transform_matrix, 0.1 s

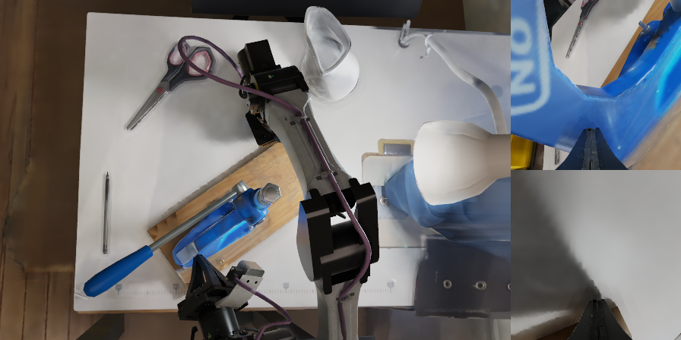R 435 -170 16, -1 -32 -95, 37 -88 29, 0. L 187 -5 96, 86 25 -44, -14 -72 -68, 0. Camera 212 26 1004, 14 -14 -98, -2 -99 14
right matrix: 0.929 0.369 -0.008 0.435 0.348 -0.882 -0.317 -0.170 -0.124 0.292 -0.948 0.016; gripper: 0.000
left matrix: 0.487 -0.139 0.862 0.187 -0.645 -0.723 0.248 -0.005 0.589 -0.677 -0.442 0.096; gripper: 0.000

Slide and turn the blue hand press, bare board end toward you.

right matrix: 0.916 0.386 -0.103 0.405 0.325 -0.870 -0.372 -0.187 -0.234 0.307 -0.922 0.016
left matrix: 0.486 -0.075 0.871 0.206 -0.692 -0.642 0.331 0.033 0.534 -0.763 -0.364 0.095
